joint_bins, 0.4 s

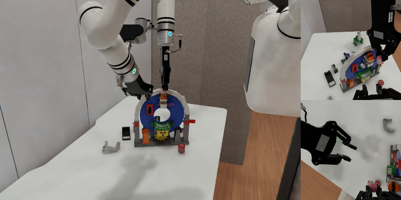R joints 104 79 19 63 -48 66 25, 325 42 265, -12 30 -95, 42 -85 -32, 16. L joints -88 -62 42 -62 -39 -70 -229, 370 127 258, -1 -70 -71, -100 1 1, 25. Camera 117 763 515, 32 -88 -37, -94 -34 0

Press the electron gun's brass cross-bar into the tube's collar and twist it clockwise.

151 133 111 119 131 140 190 0 128 128 128 128 128 128 128 98
